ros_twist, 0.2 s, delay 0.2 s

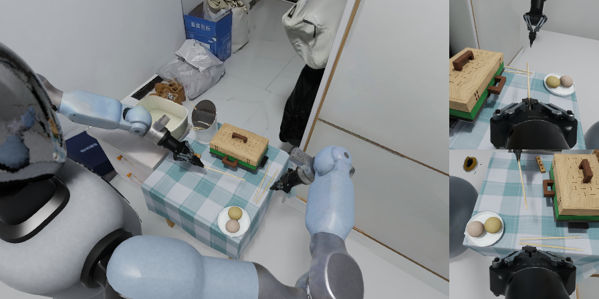R 511 -259 113, -4 50 -87, 100 8 0, 1. L 464 16 114, 15 -81 -57, -97 -22 7, 3. Camera -26 -387 1001, 53 33 -78, 52 -86 0

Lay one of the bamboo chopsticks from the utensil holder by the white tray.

right_twist: {linear: {x: 0.000, y: 0.000, z: 0.000}, angular: {x: 0.00, y: 0.00, z: 0.00}}
right_gripper: {position: 0.001}
left_twist: {linear: {x: -0.019, y: -0.057, z: -0.109}, angular: {x: -0.14, y: -0.14, z: -0.38}}
left_gripper: {position: 0.000}
